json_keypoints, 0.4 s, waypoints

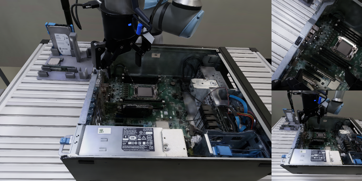R 410 -118 197, -4 3 -100, -51 86 5, 88. Camera 757 -111 482, -69 6 -72, 3 100 5
{"arm": {"points": [415.3, -122.5, 317.1, 437.6, -164.7, 194.5, 382.7, -72.2, 200.0]}}

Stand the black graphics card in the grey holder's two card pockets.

{"arm": {"points": [431.5, -109.7, 277.4, 475.5, -134.3, 156.0, 382.2, -80.8, 159.0]}}
